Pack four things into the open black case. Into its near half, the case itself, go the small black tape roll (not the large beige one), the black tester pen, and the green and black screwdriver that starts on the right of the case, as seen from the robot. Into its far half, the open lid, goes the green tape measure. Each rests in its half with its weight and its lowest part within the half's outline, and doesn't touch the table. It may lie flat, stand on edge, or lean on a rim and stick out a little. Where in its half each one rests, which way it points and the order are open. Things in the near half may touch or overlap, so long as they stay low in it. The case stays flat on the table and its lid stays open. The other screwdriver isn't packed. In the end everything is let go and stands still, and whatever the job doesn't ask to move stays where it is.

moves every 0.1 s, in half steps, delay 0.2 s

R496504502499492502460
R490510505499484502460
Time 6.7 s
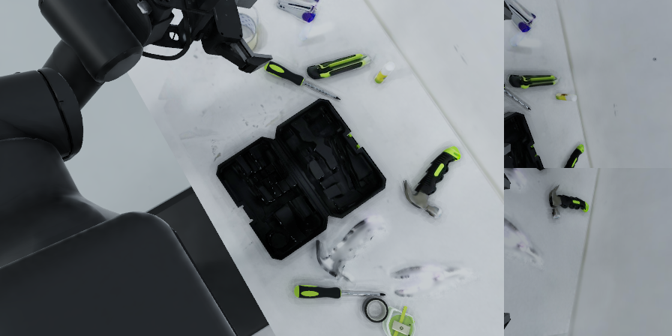C580 R584658198555558560573502432107e483649141 L505655334582555518522499403107e399648279

R483518504496476502460
R478526505493470503467
R478528505492466505480e523466439
R474530507492464505489e528464442
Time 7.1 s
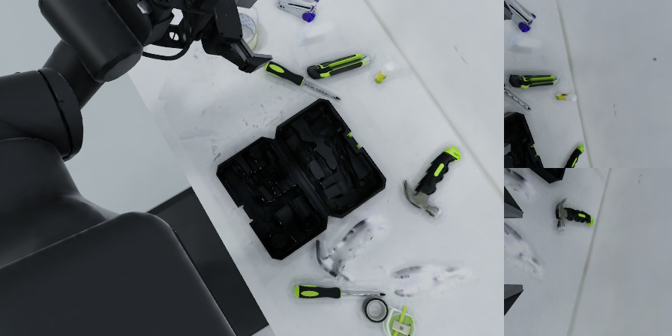C580 R582660200546559567582502442062e484647136 L505655334582555518522499403107e399648279

R475530505491462504500
R474530507492462505500
R476530508493464503500
R474530507493464503500
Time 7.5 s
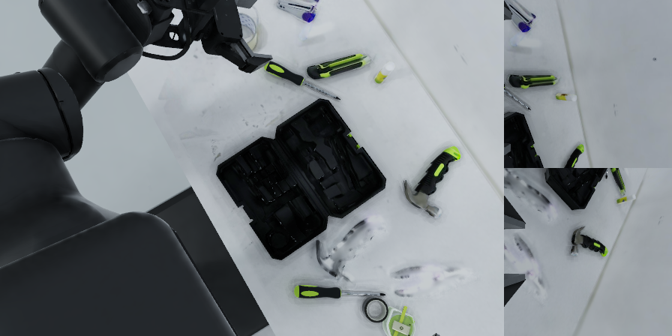C580 R577665202526563573594501466046e489640126 L505655334582555518522499403107e399648279

R473530509492464502500
R476528508492464502500
R476528508492464502500
R477526507493464500500
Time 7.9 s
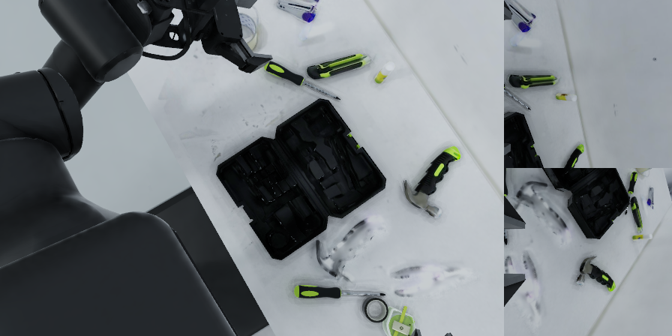C580 R572670204505567574600501492046e497635120 L505655334582555518522499403107e399648279

R476526508494462498500
R479528508494462498500
R479528508491464499500
R479526508492464497500
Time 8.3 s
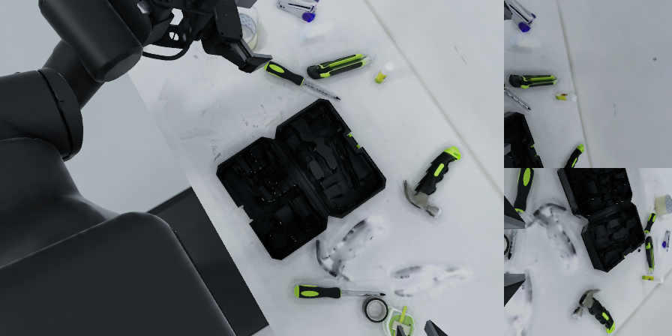C580 R567675206486570570598501519046e505631117 L505655334582555518522499403107e399648279

R477524509494464498500
R477526509494464498500
R477526509493462496500
R479526508493462496500
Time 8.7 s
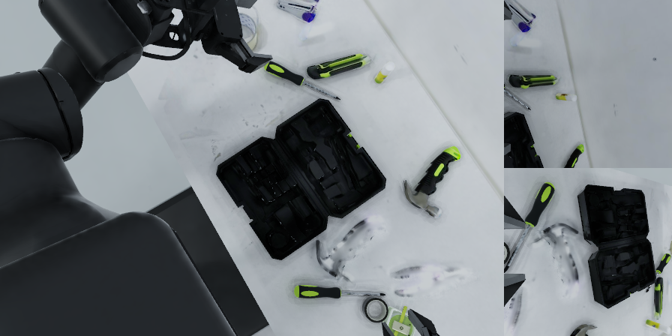C580 R562680208470573561590501543046e514629118 L505655334582555518522499403107e399648279

R479524508495464497500
R479524510496464495500
R479524510496464495500
R479524510496464495500
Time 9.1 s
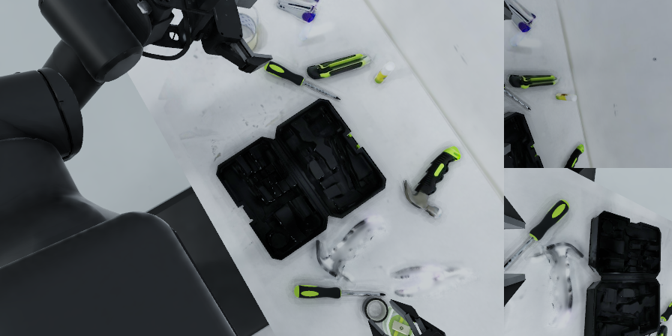C580 R557685209457577548575501566046e522629122 L505655334582555518522499403107e399648279

R479524510496464495500
R479524510496464495500
R479524510497464493500e536500530
R478522512499462494500e536498530
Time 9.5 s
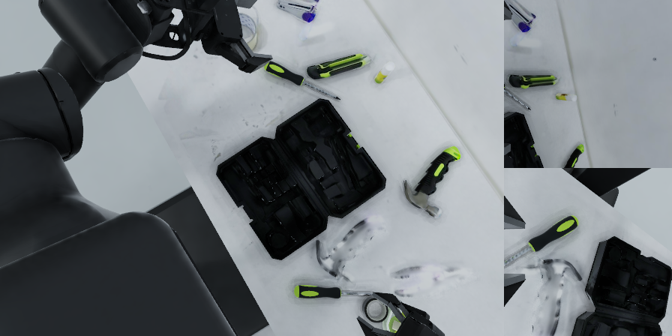C580 R552690211449580533555501583046e527631128 L505655334582555518522499403107e399648279

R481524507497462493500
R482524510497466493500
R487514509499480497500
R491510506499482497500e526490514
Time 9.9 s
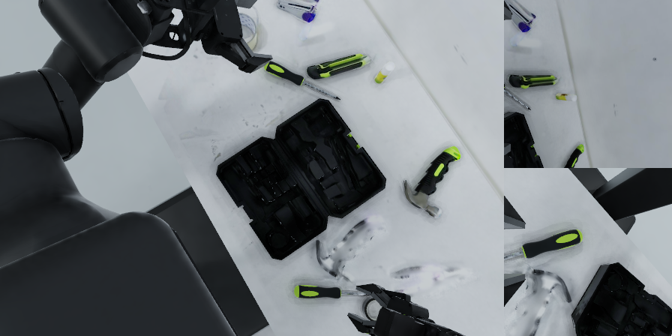C580 R548695213446583518531500595046e533632134 L505655334582555518522499403107e399648279

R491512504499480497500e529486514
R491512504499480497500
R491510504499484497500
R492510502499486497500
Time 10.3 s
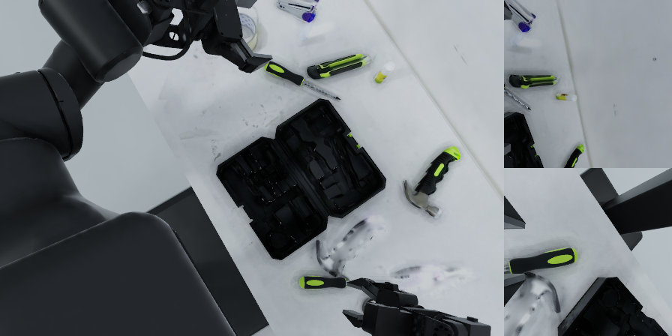C580 R545697214446584510517499599046e537632138 L505655334582555518522499403107e399648279

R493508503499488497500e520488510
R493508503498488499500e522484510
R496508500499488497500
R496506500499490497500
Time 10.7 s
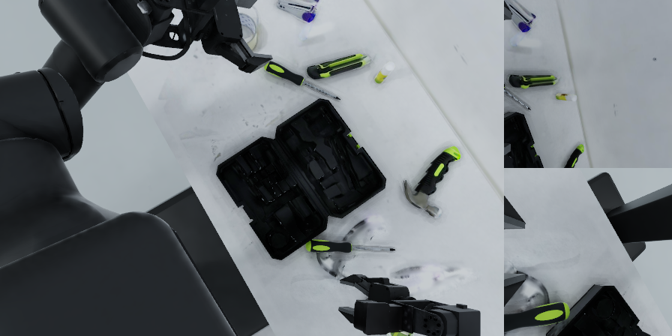C580 R543699215447585505507499600046e539632140 L505655334582555518522499403107e399648279

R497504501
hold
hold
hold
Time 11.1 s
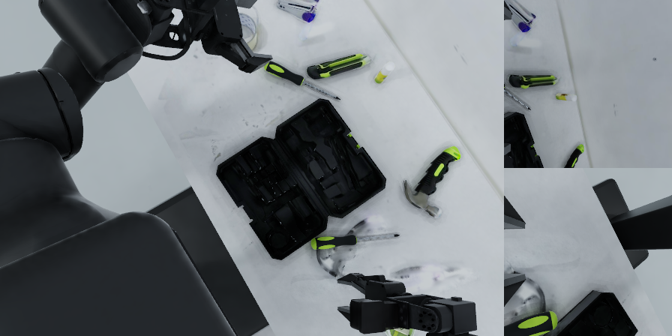C580 R543700215448585502502499600046e540631142 L505655334582555518522499403107e399648279

R502502508
R505502518500498500500
R511502535502496501500
R516504546500494500500e527500551
R518504554500494500500e532496558
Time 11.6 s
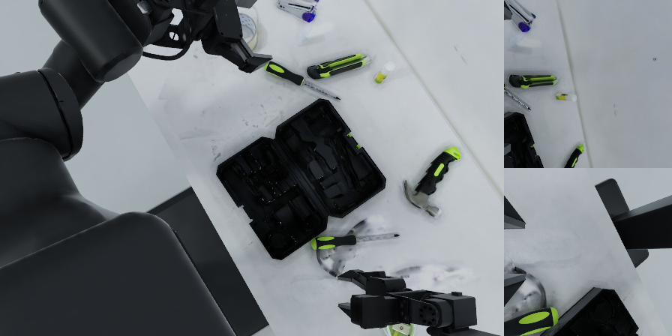C580 R543700218448585501501500600046e541632145 L505655334582555518522499403107e399648279

R521502556500494500500
R520502558500494500500
R518502557500494500500
R517508556500494500500e522490569
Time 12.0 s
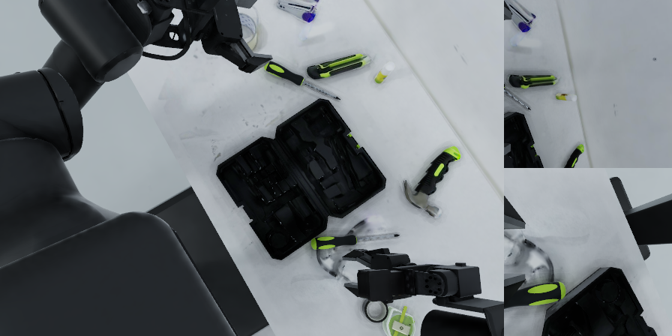C580 R547701228447585498496500600046e546632156 L505655334582555518522499403107e399648279

R512514552500494500500e521486568
R510508533
R499516521
R491524513500498500500
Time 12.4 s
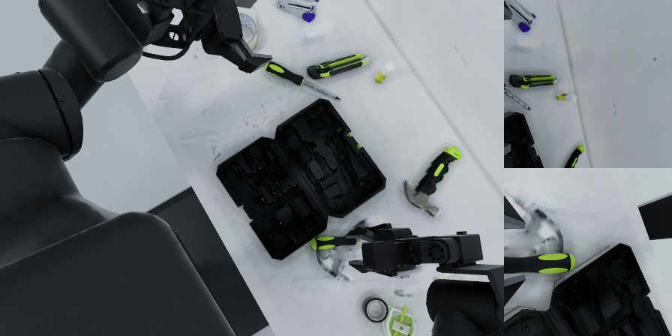C580 R549703239448585496492500600046e549632169 L505655334582555518522499403107e399648279

R487526513
R494516510e505494515
R495514504e507492507
R497512498
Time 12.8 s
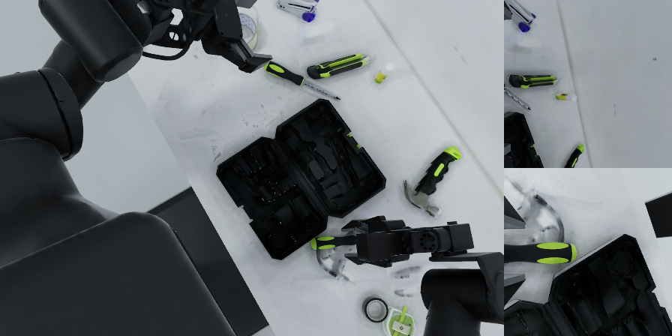C580 R548707242448585496491499600046e548632174 L505655334582555518522499403107e399648279

R493514496
R494512498
R494510498
R493508500
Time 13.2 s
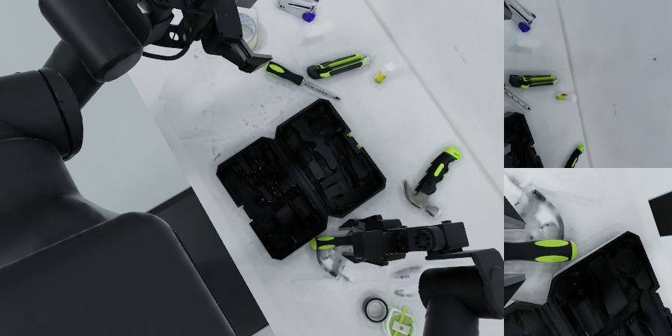C580 R547709242448585496491500600046e549631175 L505655334582555518522499403107e399648279

R493510500
R491512499
R494508498
R497504498
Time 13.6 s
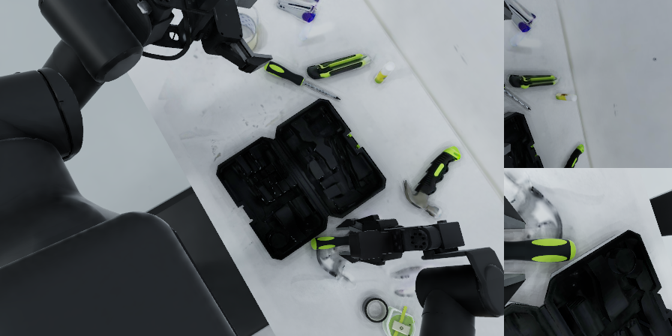C580 R546711242448585496491499600046e548632176 L505655334582555518522499403107e399648279

hold
hold
R498500499500500500460 L489504502499500502460
R498500499500500500460 L480510506500502504460
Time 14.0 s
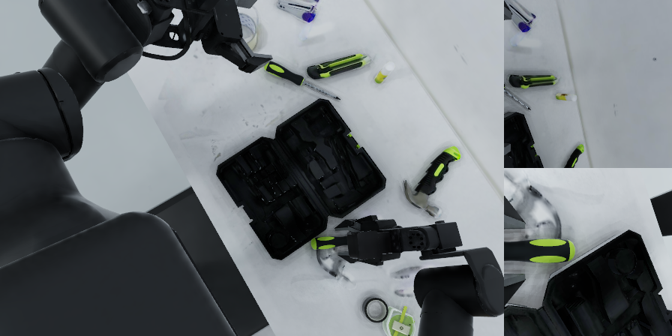C580 R546711242448585496491500600046e548632176 L505655334582555518522499403107e399648279

R500500500500500500467 L463518510499502509460
R500498500500500500477 L452524512498502511460
R500492500500500500477 L445526515498504511472
R500484500500500500477 L443528516498504511484
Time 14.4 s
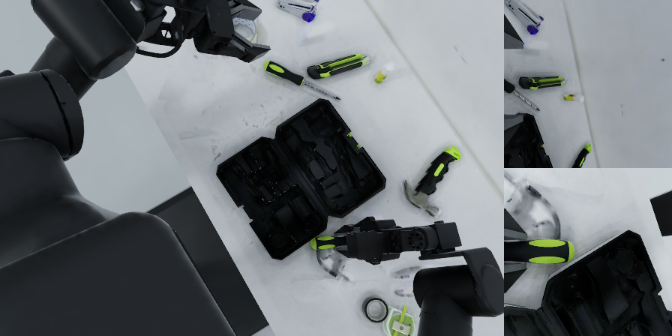C580 R545711242448585496491500600024e548632175 L500657335580558517521499402060e395646279

R499472502 L442528517497502512500
R501464503 L443528516499502513500e457464504
R494452510502508501490 L443528516499504513500e457462504
R486442517501514498490 L440530516499504513500
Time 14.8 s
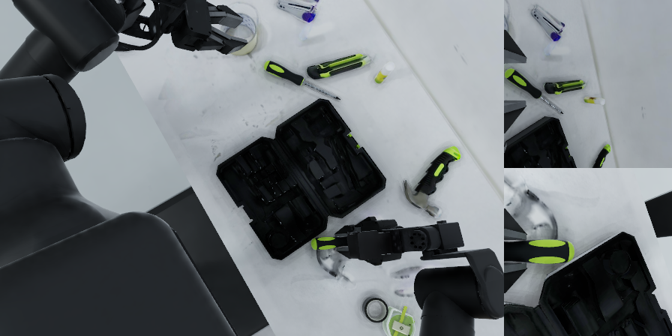C580 R545708242448585495491500600024e549632173 L489662338576564513518499402039e388640279

R475450524503518499490e510486462 L440528516499502513500
R467462529502522501490e508490469 L441528514499502513500
R467476526500524500490 L443528516500504512500
R463482531502524501490 L441528514498504511500
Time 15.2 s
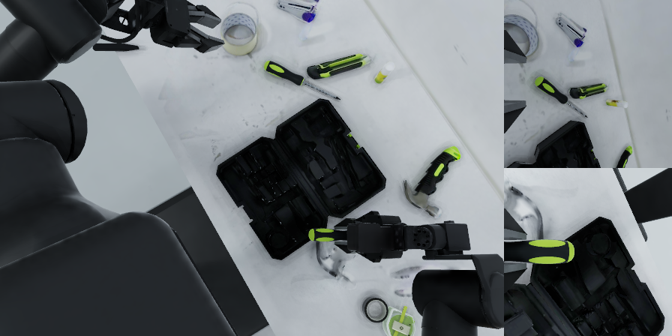C580 R542699246448585502503500600024e550630166 L478668341571570510515499401039e381634279

R462488530502526501490 L440528516497502512500
R462492533500526500490 L440528516499502513500
R462496533500526500490 L443526516500504512500
R461496535502526501490 L441528514499504513500
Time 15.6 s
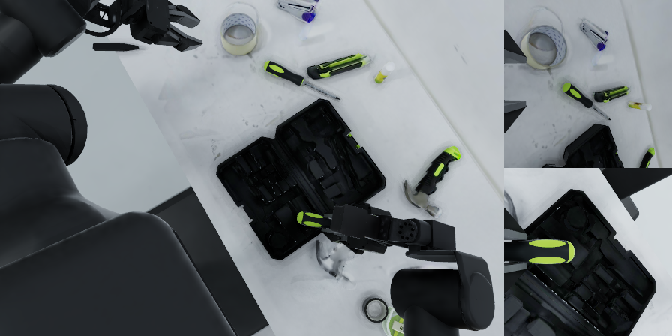C580 R535696252449585512522500597024e548631163 L467673343565575508513499401039e376628278

R460494534502526501490 L441528514499502513500
R461494535502528501490 L443526516500504512500
R460494536502528501490 L441526514500504512500
R460496534502526501490 L441526514499502513500
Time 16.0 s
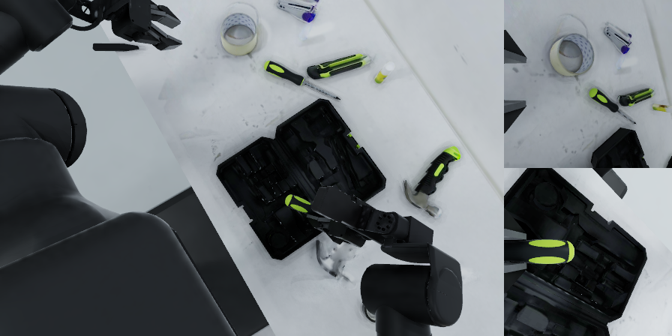C580 R528696258453586521542500591024e544635162 L456678346559580505510499400039e372623278

R459496535502526501490 L442526513499502513500
R460496534502526501490 L444526514500504512500
R459496535502526501490 L441528514500504512500
R461500535502526501490 L441526514500504512500
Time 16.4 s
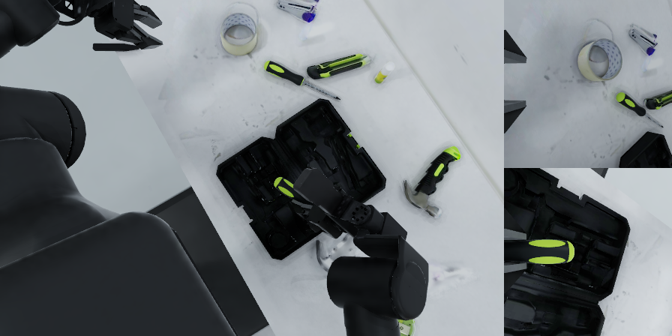C580 R521696265458586531559500580024e539640164 L445684349552585504507500400039e370618279

R460506534502526501490 L441526514499504513500
R459510531502526501490 L441526514499504513500
R461520527501522503490 L444526514500504512500
R465526525501520503490 L444526514500504512500
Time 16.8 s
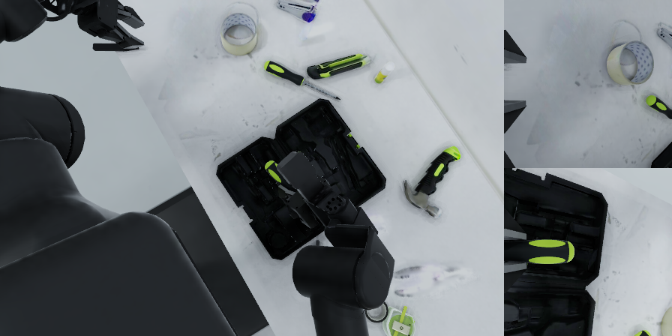C580 R515697272466586539574499567024e531646168 L434689352545589502504500400039e368615280

R479534515499514502490 L442526513500504512500
R486532507499506502490 L445524512500502512500
R498520503 L463516505499502509500
R501512503 L472514503498502506500
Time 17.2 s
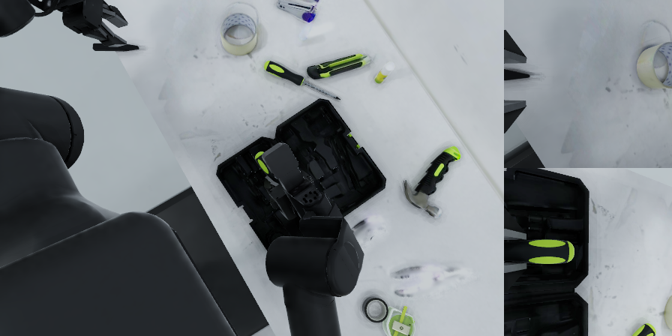C580 R509703276470585543582499558024e523650171 L423694355538592501501500400039e367612282

R502510504 L471516505498502506500
R501510503 L470516507500502507500
R499506502 L476512504
L487506501
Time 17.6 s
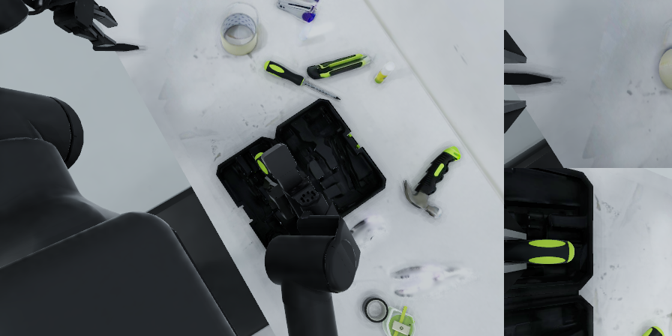C580 R509706276471585543582499557024e522651172 L416697356534594500500500400039e367611283

R500502500 L487506501498500503500
R502502501 L487506501
R502504501 L487508501501502503500
L488508500
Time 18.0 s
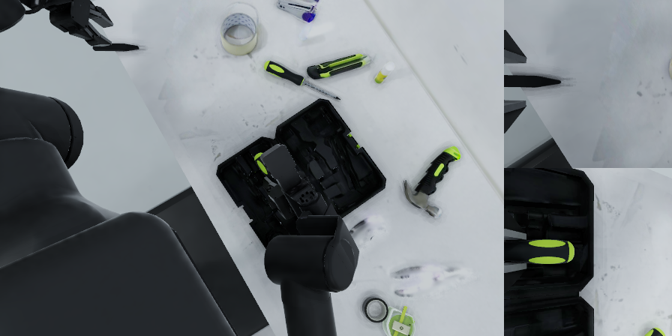C580 R509707276471585543582499557024e522651172 L414698357532595500500500400039e367611284

R501502503 L487506501501500503500
R501502503 L487506501
L489506502500502504500
L494504501
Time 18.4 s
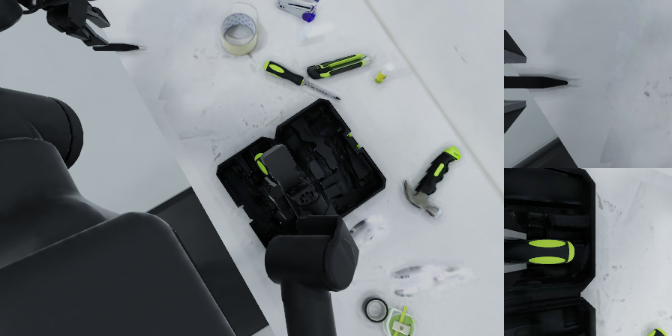C580 R509708276471585543582499557024e522651172 L411699357531595500499501400039e367610284

hold
hold
hold
hold
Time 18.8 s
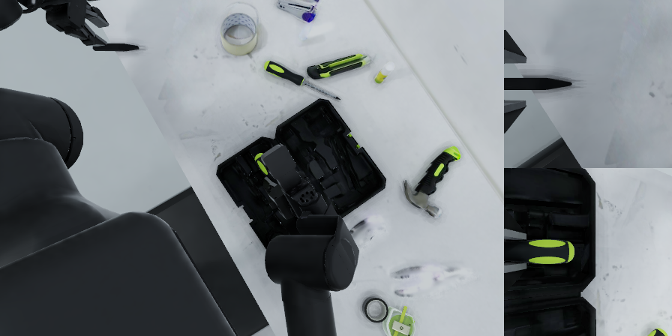C580 R509708276471585543582500557024e521651172 L410699358529596500498501400039e367610285

R500500500500502500514 L501506498
R500500500500502500512 L503512499
R500492500500500500510 L504520500
R500482500 L509526501501498498500
R503468499 L512532500
R502460497 L513536499
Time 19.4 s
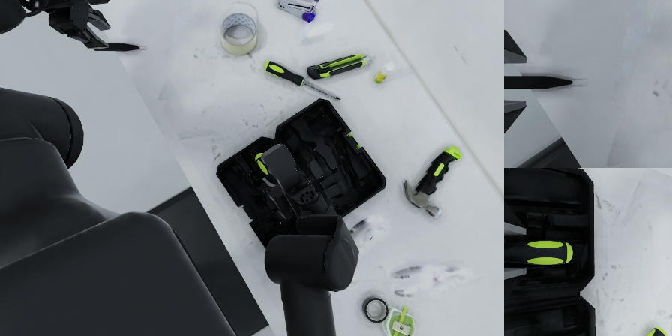C580 R509707276470585543582500557034e522651172 L411702357529596500498500400039e367611286

R508450491 L512530500
R512448484 L509522501
R516456486 L508516503
R517470485 L506514502
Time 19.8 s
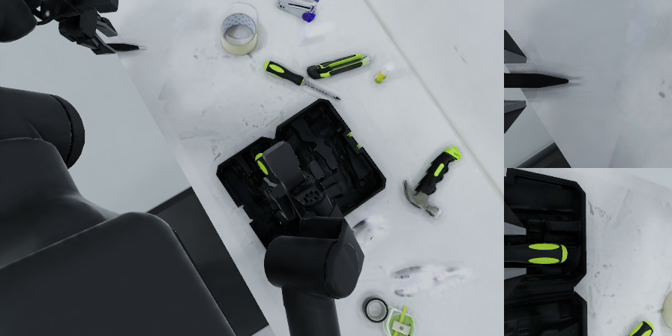C580 R509698275470585543582500557035e524650171 L413709357529596500499500400039e369614287

R519482481 L506510502
R518488479 L503508502
R514490483 L503506502
R508494491 L503504502
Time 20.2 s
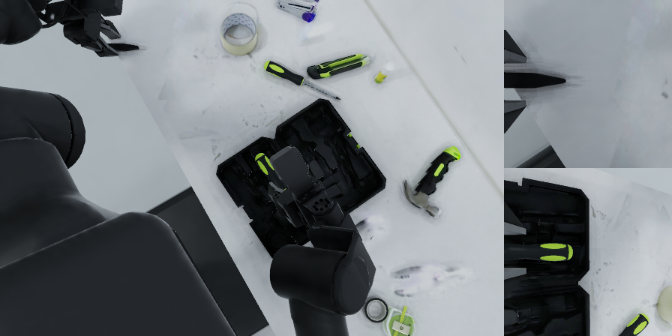C580 R512693272471585543582500557035e527648169 L413711357529596500499500400039e370615288

R505498492 L503502502
R506500490 L502502504
R508500488 L501504503
R508500488 L503504502
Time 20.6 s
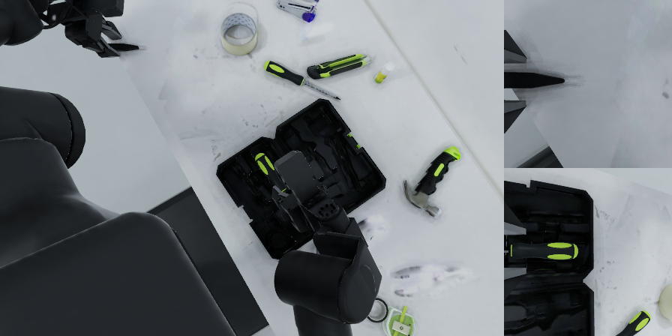C580 R514692270471585543582499557035e528647167 L414712357529596500499500400039e370616288

R506498490 L502504501
R506498490 L502504501
R504500493
R500500496
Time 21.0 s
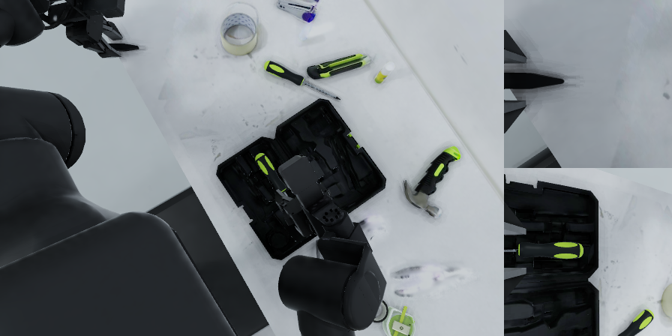C580 R515692268471585543582499557035e529647165 L414713357529596500499500400039e370616288

hold
hold
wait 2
R503502495500500500539 L500500500500500500462
R505502492498498499539 L500498500500500500462
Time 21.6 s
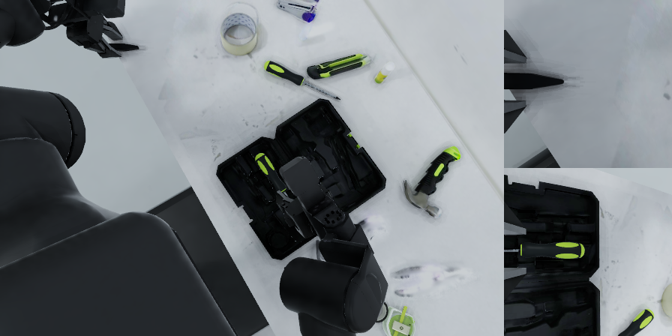C580 R516691267471585543582499557035e529647164 L414713357530596500499500400039e371616288

R510502488498496499527 L500498500500500500474
R513500487497496498509 L500498500500500500485
R516502482497496498500 L500488500500500500485
R517502480498494496500 L500478500500500500485
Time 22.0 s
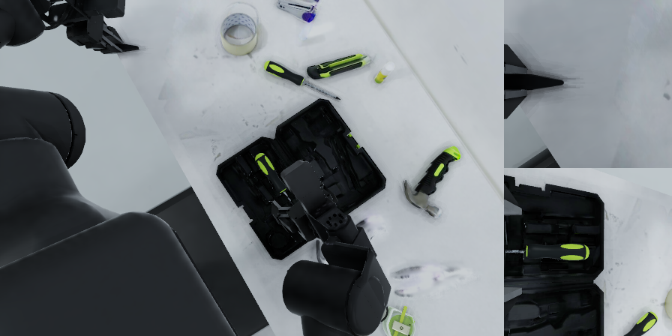C580 R517692265470586542581500558072e530646163 L414713357530596500499500400016e370616288

R521504475496492495500 L504456498
R521502475496492495500 L505440492500502500490
R521502475496492495500 L518438479500506500490
R521502475495492497500 L530446464500510500490
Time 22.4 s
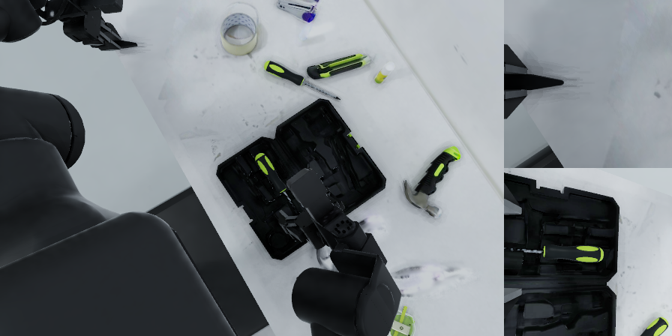C580 R520692261471588538579500562073e533644160 L415707357529596500498500400016e369614287

R522502473495492497500 L540464456500514500490
R523504475496492495500 L540480456500514500490
R522504473494492494500 L540492452498514499490
R522504473494492494500 L541498450498514499490
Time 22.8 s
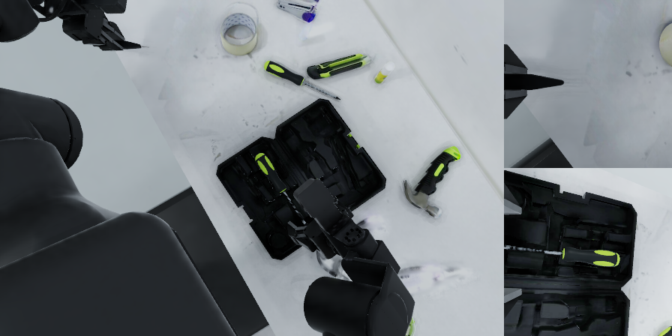C580 R524693256471589534575500566073e536640156 L421698350529596498491501400016e366609284

R523504475496492495500 L542500449500514500490
R522504473496492495500 L544500450500514500490
R522504473496492495500 L544500450497514501490
R523504475496492495500 L543500451497516501490
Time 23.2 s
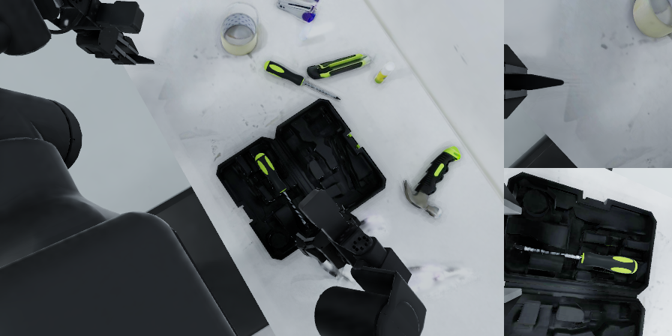C580 R528694250472591529571499570073e539637153 L430697341529596495481501402016e366608283

R523504475496492495500 L544500450500516500490
R523504472494494494500 L544502450500514500490
R523506472494494494500 L545500448498514499490
R522504473496492495500 L546500451498516499490
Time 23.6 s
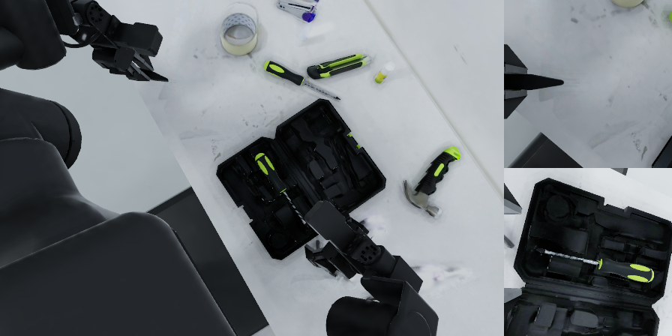C580 R532694245473593525567499574073e541634149 L438697332528596492471501404016e366608285

R523504475496492495500 L546500451500516500490
R524504473496492495500 L546500451500516500490
R523504475496492495500 L547498449498516499490
R524506473496492495500 L546498451498514499490
